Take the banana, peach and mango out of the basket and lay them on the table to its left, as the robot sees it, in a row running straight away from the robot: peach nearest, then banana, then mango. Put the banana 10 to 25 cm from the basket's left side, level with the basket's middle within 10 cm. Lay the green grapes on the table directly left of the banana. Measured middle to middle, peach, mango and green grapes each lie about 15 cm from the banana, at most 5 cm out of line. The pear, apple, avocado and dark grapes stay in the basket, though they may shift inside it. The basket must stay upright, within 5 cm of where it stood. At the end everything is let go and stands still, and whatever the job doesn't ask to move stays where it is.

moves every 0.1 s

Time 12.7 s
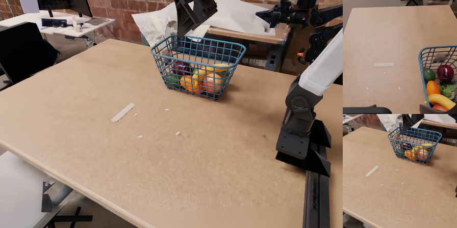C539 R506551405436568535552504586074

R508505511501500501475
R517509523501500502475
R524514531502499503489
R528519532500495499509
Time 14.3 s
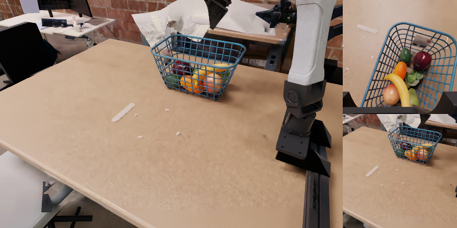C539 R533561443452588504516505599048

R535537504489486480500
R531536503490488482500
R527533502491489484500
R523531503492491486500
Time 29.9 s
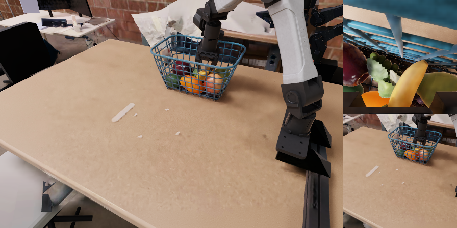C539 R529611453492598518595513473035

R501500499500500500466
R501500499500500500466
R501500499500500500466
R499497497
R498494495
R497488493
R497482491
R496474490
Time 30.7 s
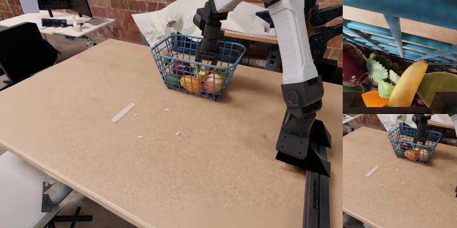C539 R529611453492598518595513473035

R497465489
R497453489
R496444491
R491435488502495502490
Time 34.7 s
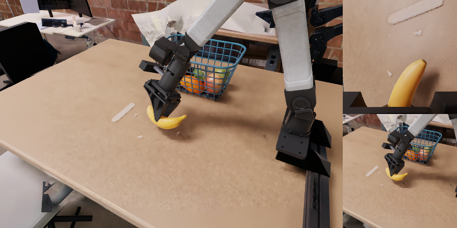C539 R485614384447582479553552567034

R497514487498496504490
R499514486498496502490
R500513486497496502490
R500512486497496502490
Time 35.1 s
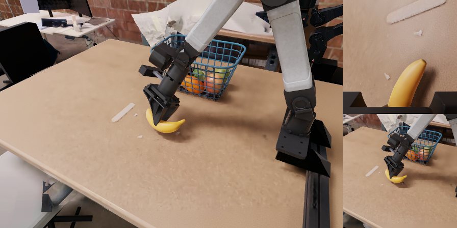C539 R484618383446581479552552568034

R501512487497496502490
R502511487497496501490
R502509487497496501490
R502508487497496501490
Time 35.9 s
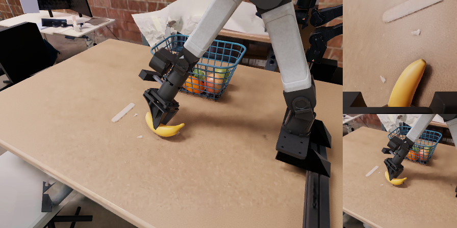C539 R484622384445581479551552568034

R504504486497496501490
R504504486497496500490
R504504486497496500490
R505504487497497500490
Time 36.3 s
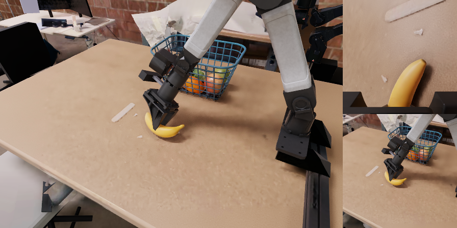C539 R484622382444580478550554568034

R505503489497497499490
R505503493498498498490
R505503495
R505503497
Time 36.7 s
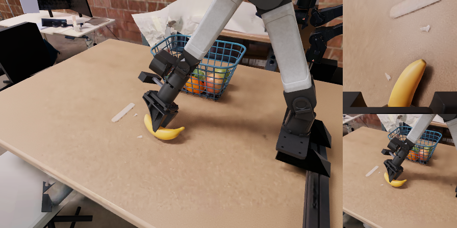C539 R483622380444579476548555569034

R505503499
R505503499
R505503499
R505503499
R505503500
R505503500
R505503500
R504503500
R504502500
R504502501
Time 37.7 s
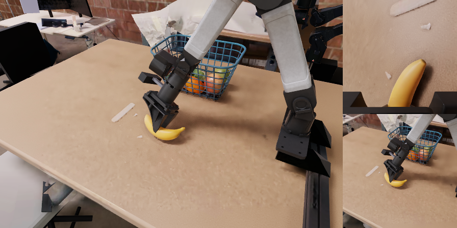C539 R484622380444579475548555568034

R503502501
R503502501
R502502501
R501502501
R501502501
R501502501
R501502501
R501502501
R501502501
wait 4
R501501500500501500525
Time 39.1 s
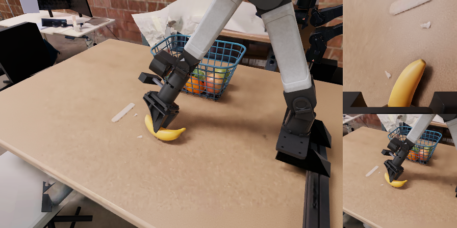C539 R484622380445579474548555568034

R501501500500500500525
R501501500500500500524
R500500500500500500505
R500500500500500500500
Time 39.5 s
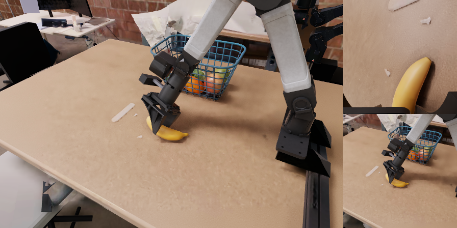C539 R485623379446580473548556567056

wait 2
R507489503
R515478507
R524461512
R532445517
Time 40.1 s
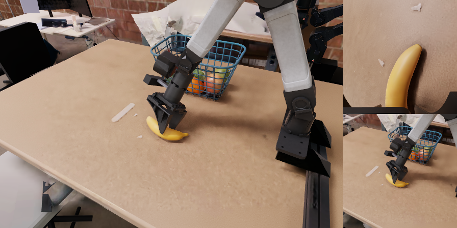C539 R494622379454583470553553566056

R526428525503499504500
R514416530506497507500
R500432523507496509517
R500433524507494508517
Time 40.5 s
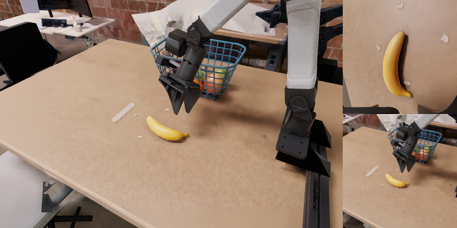C539 R504607385460586470557550566071

R508432526508493504507
R515425535509493501500
R506435532510495505500
R510436531511494504500
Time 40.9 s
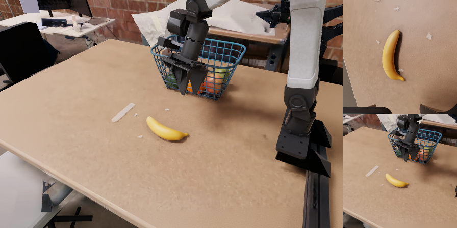C539 R510593392468589468557545569074

R518440532510493501500
R522436543512492499500
R521445550513494501500
R521460547512494500500
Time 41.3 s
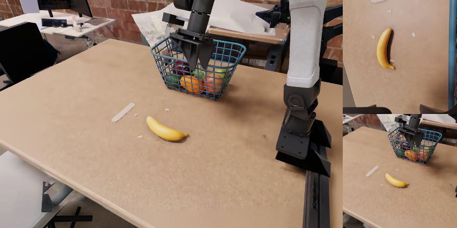C539 R518578403476593472555537575074

R520472540510494499500
R518479541511494500500
R516482546513495503500
R512484547514496505500
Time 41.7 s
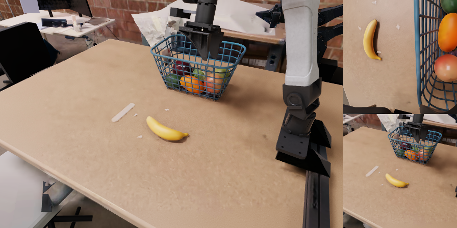C539 R528575412485595472554531578074

R511491550514497506500
R509497551515497506500
R505499547515497506500
R502505547515497506500
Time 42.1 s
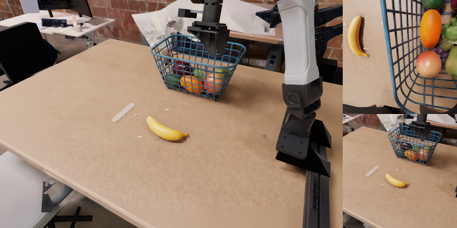C539 R535578421490596473553528580074

R500510548516497507500
R495506542516498508500
R492511540517499508500
R488515537517499509500
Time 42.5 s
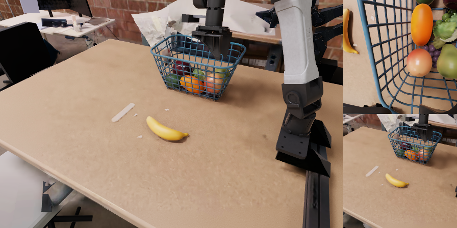C539 R539582425494596473552526581074

R487518535517499509500
R486519534516500509500
R484515535517501510500
R483512534517501511500
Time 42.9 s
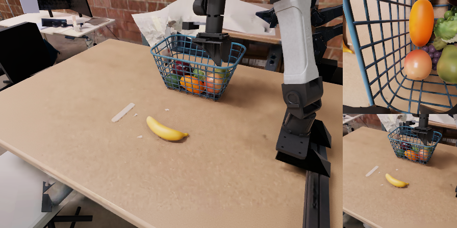C539 R540587425495596472551526582074

R483514535517501511500
R484516537518501510500
R485517542520501509500
R486518545522501509500
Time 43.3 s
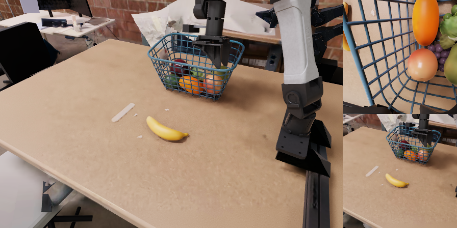C539 R540588422493594467551532580075

R486520547523501508500
R485519550524501508500
R484516553525501508500
R482505542520501510500
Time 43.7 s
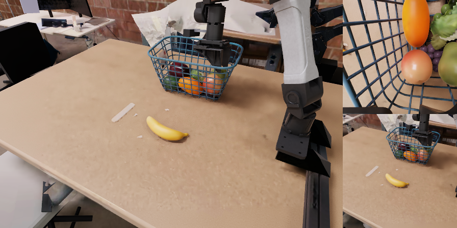C539 R541593424495596471551528581074

R481503538519501510500
R481503538518501510500
R481503538518501510500
R481503538519501510500
R481503538519501510500
R481503538518501510500
R481503538518501510500
R481503538518501510500
R481503538519501510500
R481503538519501510500
R481503538518501510500
R500500500500500500500
hold
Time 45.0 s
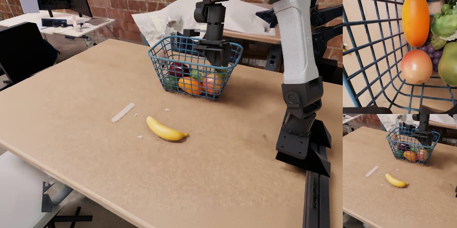C539 R541593424495595470551528581074

R499501503
R497500505503500501500
R496500508504500502500
R495500509505500503500
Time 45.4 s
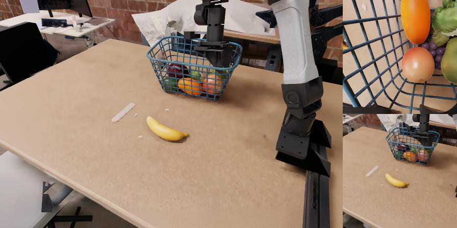C539 R542593423497594467551530580074

R495500510506501503500
R494500510506500503500
R494500510506500503500
R494494512506500503500
R494488514506500503500
R490484520509498506500
R485481523512496509500
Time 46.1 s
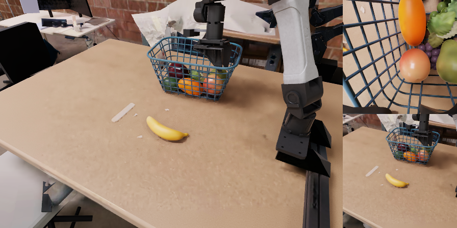C539 R542592425497596471550527582074

R483484523514495510500
R482488523516494511500
R481489524517494512500
R482488522516495512500
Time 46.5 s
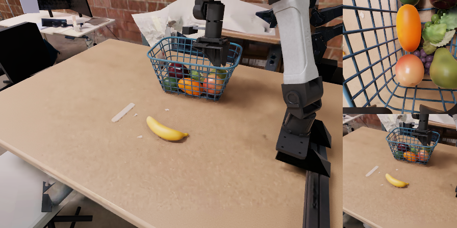C539 R541592429494597476545524586074

R484489518514496511500
R485491515512497510500
R486493513511498509500
R485494513511498509500
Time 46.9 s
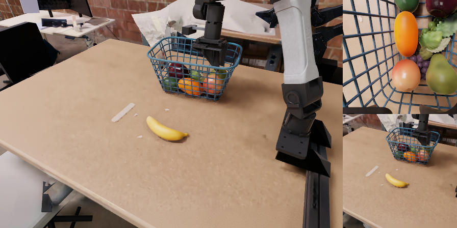C539 R540594430493598480543522588074

R485493513511498509500
R485489513511498509500
R486486512510499508500
R487484511509499508500
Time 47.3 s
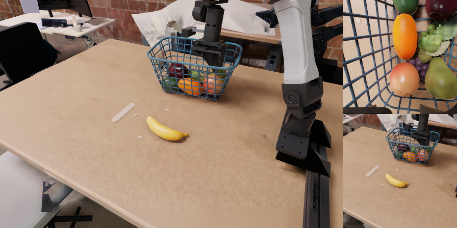C539 R539596431491598481541520589074

R487483510509499508500
R488483509509499508500
R488483509508500507500
R489485508507500506500
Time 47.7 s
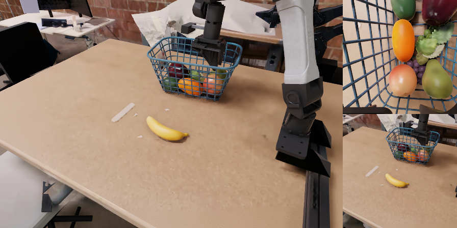C539 R538593432489598486540517590074

R492491505504500504500
R495497504502500503500
R497499502
R497499501
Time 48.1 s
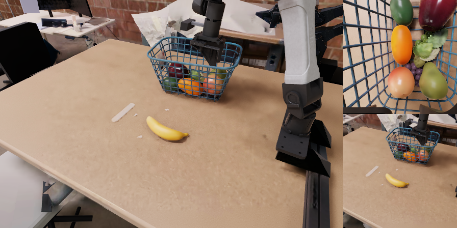C539 R537592433487599489539515591074

R498498500
R499498500
R499498500
hold
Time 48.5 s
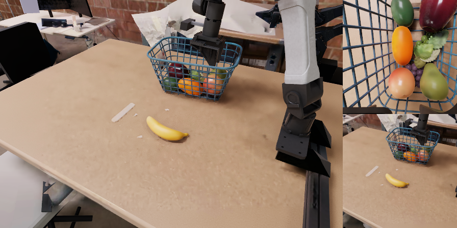C539 R536592433486598489539516591074

hold
hold
R502510500498501499500
R503522498496501499500
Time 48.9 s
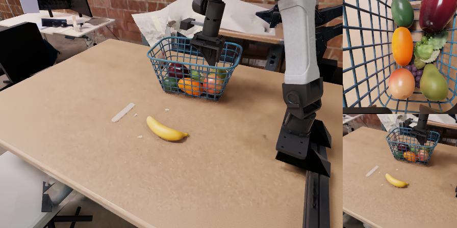C539 R536592434485598489539516591074

R504532497495501498500
R505540496494501497500
R507541494493501496500
R507542494493501496500
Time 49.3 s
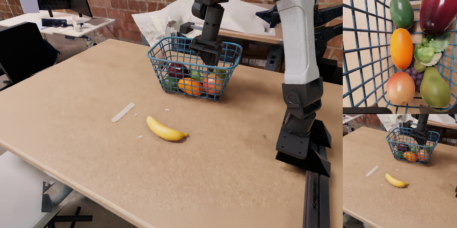C539 R535597434484598489539516591074

R507539495494501497500
R507536495495501497500
R507531495495501497500
R507530494495501497500
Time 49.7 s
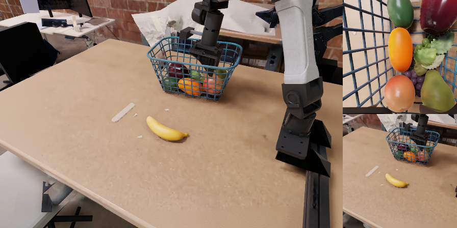C539 R535601434484598490539516591074

R507530494494501496500
R508531492494501496500
R509532492494501496500
R509532491494501496500
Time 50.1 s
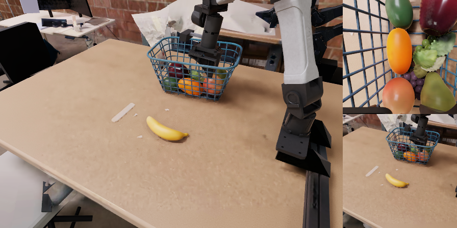C539 R535603435484598490539516591074

R509529492494501496500
R509526492494501496500
R509524491494501496500
R509523491494501496500
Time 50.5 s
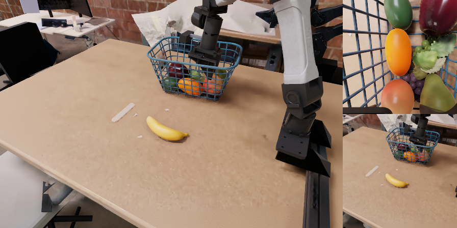C539 R535604435483598490539516591074

R510523490493501496500
R510523490493501496500
R509520491494501496500
R505512494496500498500
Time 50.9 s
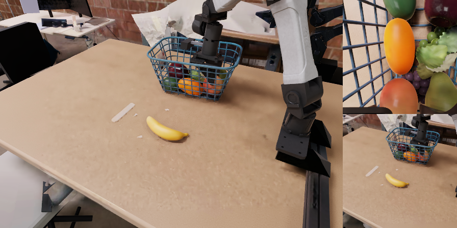C539 R537610432487598485541520589074

R501503499
R499498502
R499498502
R499498502
R499498502
R499498502
R499498502
R499498501
R499498501
R499498501
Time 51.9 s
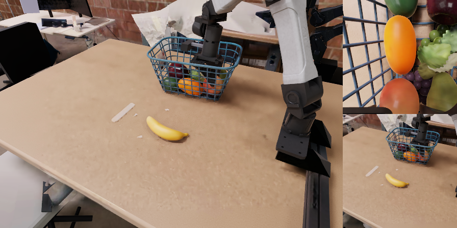C539 R538610432487598484540520589074

R499498501501500500460
R499498501501500500460
R499498500500500500460
R499498500500500500460
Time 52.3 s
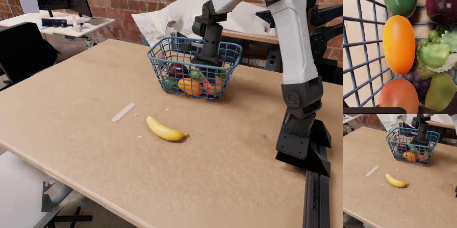C539 R538610432487598484540520589060

R499498500500500500460
R499498500500500500460
R499489501
R499481501
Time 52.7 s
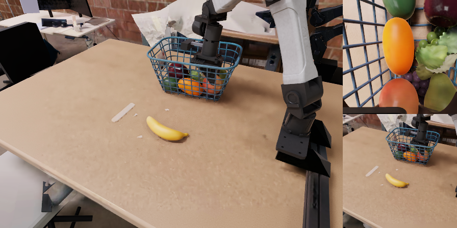C539 R537609434486598485540519590060

R500467498
R502456493499500499490
R504441486499499499490
R504427481500498500490
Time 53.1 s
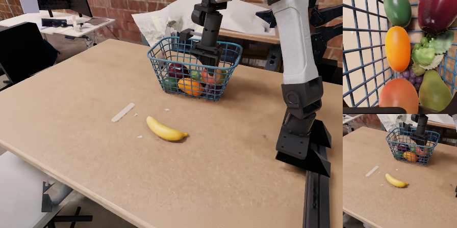C539 R536599435485598487540518590060

R504421474501498501490
R502421467500497501490
R501433457498497501490
R500445451496497501490
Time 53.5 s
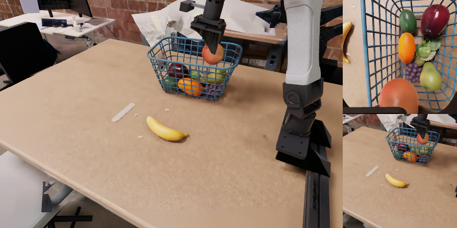C539 R534576430482598492535514592060

R499460446495498500490
R498469445496499500490
R499479458497501500490
R500490456496502499490
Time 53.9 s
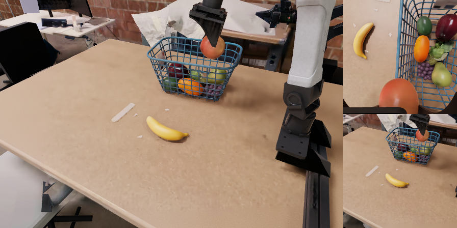C539 R531566418479597492530515594060

R500499452495502498490
R501503456495502498490
R497506456497501498490
R495509459499501499490
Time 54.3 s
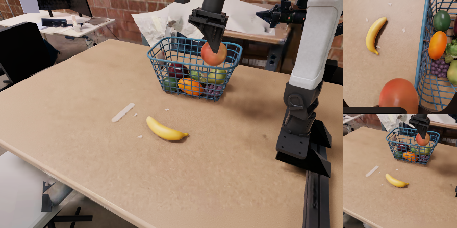C539 R530567405481597487528518594060

R493514457
R491519459500501499490
R490523464501502499490
R490526467501502498490
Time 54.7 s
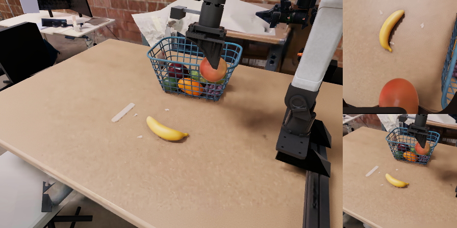C539 R528573390485597483524520595060

R493519479502503499490
R493521481503503499490
R493525481503503499490
R494532475503502498490
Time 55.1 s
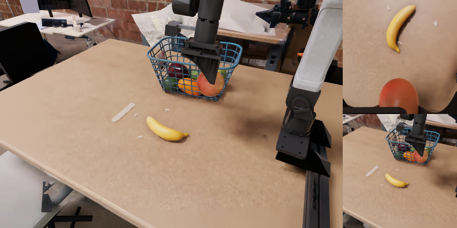C539 R525580382488597481522521595060

R495525481503502498490
R494526484503502499490
R492530485504503500490
R494538481503502498490
